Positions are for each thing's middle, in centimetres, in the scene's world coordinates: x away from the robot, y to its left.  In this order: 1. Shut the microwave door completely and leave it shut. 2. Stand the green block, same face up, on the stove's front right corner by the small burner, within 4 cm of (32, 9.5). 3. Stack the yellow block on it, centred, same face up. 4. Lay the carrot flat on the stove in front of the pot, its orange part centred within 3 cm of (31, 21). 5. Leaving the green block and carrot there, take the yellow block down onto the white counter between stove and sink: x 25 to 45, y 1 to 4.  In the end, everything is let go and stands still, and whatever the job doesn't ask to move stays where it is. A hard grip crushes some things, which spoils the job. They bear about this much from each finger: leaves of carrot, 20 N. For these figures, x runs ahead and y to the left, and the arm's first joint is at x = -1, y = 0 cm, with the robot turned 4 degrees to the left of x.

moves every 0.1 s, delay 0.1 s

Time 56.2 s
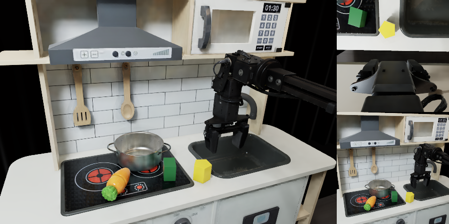C522 R528564359500600500408500461051

hold
hold
hold
hold
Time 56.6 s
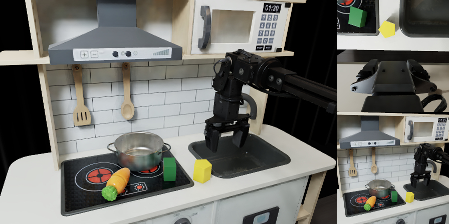C522 R528564359500600500408500461051

hold
hold
hold
hold
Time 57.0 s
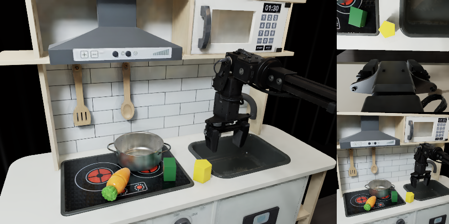C522 R528564359500600500408500461051

hold
hold
hold
hold
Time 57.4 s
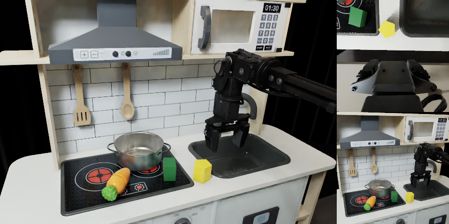C522 R528564359500600500408500461051

hold
hold
hold
hold
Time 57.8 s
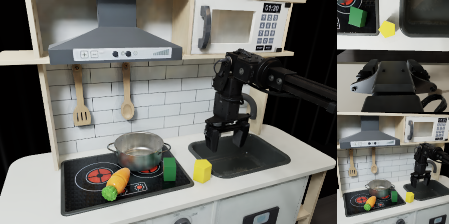C522 R528564359500600500408500461051

done
